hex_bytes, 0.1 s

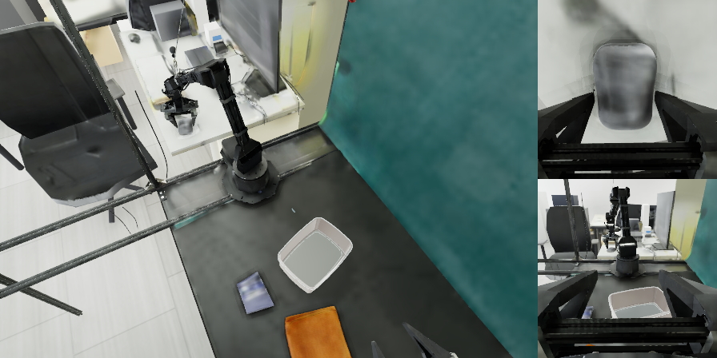R 228 628 84, -45 -14 88, 89 -3 45, 63. L -361 936 957, 0 100 0, 98 0 18, 62. Camera 951, 0 82 58, 100 0 0

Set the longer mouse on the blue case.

80080080080080080001F7FD7FE819800800800000
